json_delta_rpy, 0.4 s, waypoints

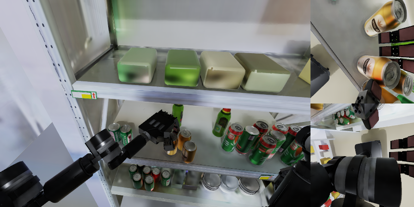R 327 -475 77, 52 1 -85, -85 -3 -52, 81, tips -30 89 163, -6 173 197, -11 198 173, -6 218 145. L 597 -84 92, -11 -92 -37, -95 -1 32, 46, tips -25 -96 160, -14 -166 176, -34 -166 136, -36 -179 105. Base. Camera 105 0 685, 81 -1 -59, 0 -100 1

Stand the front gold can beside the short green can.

{"right": {"position": {"x": -0.2, "y": -0.2, "z": 0.0}, "grip": 0.68, "index": {"index_x": 0.7, "index_y": 0.4, "index_z": 0.4}, "middle": {"middle_x": -0.1, "middle_y": 0.0, "middle_z": 0.0}, "ring": {"ring_x": 0.3, "ring_y": 0.2, "ring_z": 0.1}}, "left": {"position": {"x": -0.7, "y": 0.5, "z": 52.9}, "rotation": {"roll": 0.3, "pitch": 0.2, "yaw": 0.0}, "grip": 0.36, "index": {"index_x": 0.0, "index_y": -0.2, "index_z": 0.2}, "middle": {"middle_x": 0.0, "middle_y": -0.1, "middle_z": 0.1}}, "base": {"forward": -0.2, "left": -0.1, "turn_left": 0.0}}
